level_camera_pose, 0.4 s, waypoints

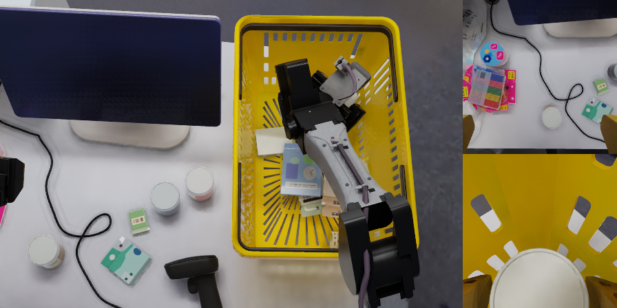R 216 1025 484, 56 63 54, 69 2 -72, 63. L -360 773 254, 5 89 46, 99 1 -12, 94. Camera 1088, 0 94 33, 100 0 0
R554756371556563554569502428063 L410693314505589546599501488094

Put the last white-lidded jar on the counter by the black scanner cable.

R554757371556563554569501428023
